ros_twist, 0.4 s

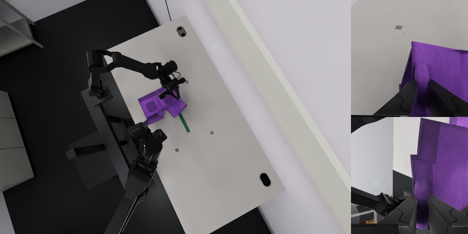R 203 -35 310, 12 83 -54, 5 -55 -83, 12. L 431 49 138, 18 -88 -44, -98 -19 -4, 12. Camera 319 -130 879, 5 11 -99, 89 -46 0

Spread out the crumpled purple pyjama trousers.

right_twist: {linear: {x: 0.010, y: -0.069, z: -0.073}, angular: {x: -0.04, y: -0.02, z: 0.00}}
right_gripper: {position: 0.000}
left_twist: {linear: {x: 0.001, y: -0.035, z: -0.038}, angular: {x: 0.13, y: 0.01, z: 0.00}}
left_gripper: {position: 0.000}
